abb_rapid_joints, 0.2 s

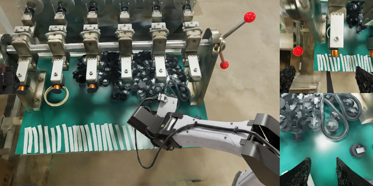R joints 56 95 53 -30 39 65, 269 -98 60, 65 -16 -74, -26 -97 -2, 41. L joints 12 78 98 -84 7 10, 277 351 296, 45 -2 -89, 1 -100 2, 94. Camera -76 4 841, 49 -3 -87, -5 -100 1
T_ROB_R: MoveAbsJ [56.3,95.2,52.8,-30.1,38.8,65.3], vmax, fine, tool0;
T_ROB_R: g_MoveTo 41.1;
T_ROB_L: MoveAbsJ [12.0,77.6,98.2,-84.3,6.8,9.5], vmax, fine, tool0;
T_ROB_L: g_MoveTo 94.0;

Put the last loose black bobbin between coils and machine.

T_ROB_R: MoveAbsJ [61.1,109.8,68.2,-39.1,44.3,76.3], vmax, fine, tool0;
T_ROB_R: g_MoveTo 41.3;
